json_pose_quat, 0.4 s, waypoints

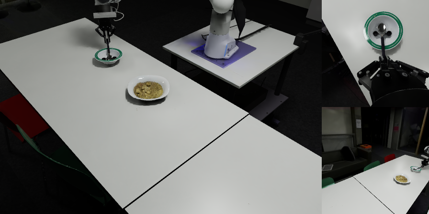R 430 -508 73, 19 34 -92, 86 -52 -1, 10. Camera 1289 896 909, -52 -56 -65, -73 68 0
{"arm": {"position": [0.430, -0.508, 0.073], "rotation": [0.102, -0.854, -0.481, -0.171], "gripper": 0.010}}

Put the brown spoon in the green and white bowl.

{"arm": {"position": [0.432, -0.510, 0.070], "rotation": [0.096, -0.853, -0.486, -0.165], "gripper": 0.000}}
